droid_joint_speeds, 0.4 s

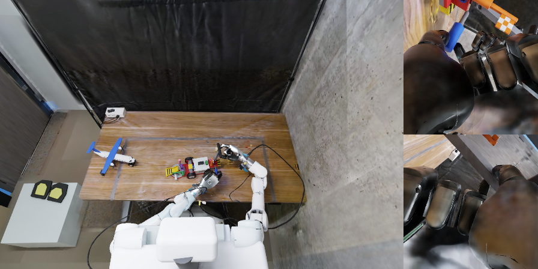R joints -44 -20 7 -61 16 39 56, 535 -166 192, -13 99 -9, -99 -14 0, 12, tips -24 -150 235, -24 -170 236, -7 -144 142, 13 -146 138, 32 -150 128. L joints 55 26 56 -104 112 12 12, 436 -156 97, 74 -31 -60, 36 -57 74, 12, tips -28 158 228, -32 181 230, -12 152 144, 5 158 133, 24 162 123. Camera -106 -29 1373, 55 -2 -83, -2 -100 2

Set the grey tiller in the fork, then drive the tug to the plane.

[0.00, 0.00, 0.00, 0.00, 0.00, 0.00, 0.00, 1.00, 0.000, 0.000, 0.000, 0.000, 0.000, 0.000, 0.000, 0.000, 0.000, 0.000, 0.000, 0.000, 0.000, 0.000, 0.000, -0.03, -0.05, 0.00, 0.15, -0.02, 0.02, 0.09, 1.00, 0.000, 0.000, 0.000, 0.000, 0.000, 0.000, 0.000, 0.000, 0.000, 0.000, 0.000, 0.000, 0.000, 0.000, 0.000]
